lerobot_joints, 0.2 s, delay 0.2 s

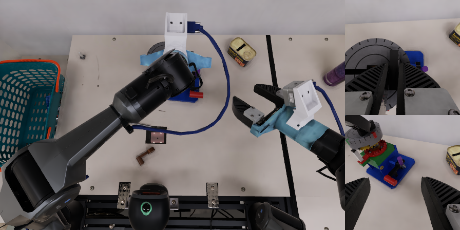R joints -26 65 -33 75 56 -93, 309 -215 195, 70 55 -45, 52 -83 -21, 69. L joints -49 115 -110 31 62 -54, 423 -32 198, 64 -5 -77, -6 -100 1, 12. Camera 109 -27 685, 29 1 -96, 1 -100 -1
{"right_j1.pos": -26.1, "right_j2.pos": 65.3, "right_j3.pos": -33.5, "right_j4.pos": 75.0, "right_j5.pos": 56.2, "right_j6.pos": -92.7, "right_grip.pos": 74, "left_j1.pos": -49.5, "left_j2.pos": 115.0, "left_j3.pos": -109.7, "left_j4.pos": 30.9, "left_j5.pos": 62.3, "left_j6.pos": -53.8, "left_grip.pos": 13}

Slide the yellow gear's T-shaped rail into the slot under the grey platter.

{"right_j1.pos": -27.8, "right_j2.pos": 65.3, "right_j3.pos": -32.9, "right_j4.pos": 75.6, "right_j5.pos": 57.4, "right_j6.pos": -96.0, "right_grip.pos": 74, "left_j1.pos": -49.8, "left_j2.pos": 115.2, "left_j3.pos": -109.9, "left_j4.pos": 33.0, "left_j5.pos": 60.5, "left_j6.pos": -53.1, "left_grip.pos": 0}
